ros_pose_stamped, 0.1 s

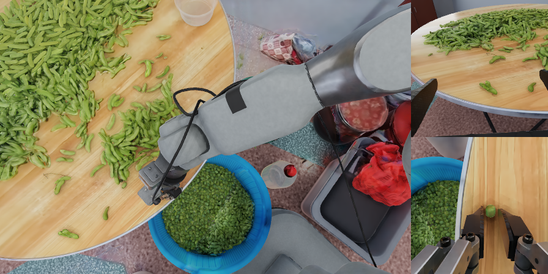R 450 69 763, 0 41 -91, 100 0 0, 19. L 418 351 906, 93 -21 -29, -22 -98 0, 100. Camera 356 -15 1517, 16 -16 -97, -70 -71 1
right_pose: {position: {x: 0.4497, y: 0.0685, z: 0.7632}, orientation: {x: -0.692, y: -0.691, z: -0.147, w: 0.148}}
right_gripper: {position: 0.0191}
left_pose: {position: {x: 0.4185, y: 0.3506, z: 0.9055}, orientation: {x: 0.798, y: -0.089, z: 0.593, w: 0.066}}
left_gripper: {position: 0.1003}

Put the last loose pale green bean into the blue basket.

right_pose: {position: {x: 0.4508, y: 0.0682, z: 0.7632}, orientation: {x: -0.693, y: -0.691, z: -0.146, w: 0.147}}
right_gripper: {position: 0.0126}
left_gripper: {position: 0.1004}
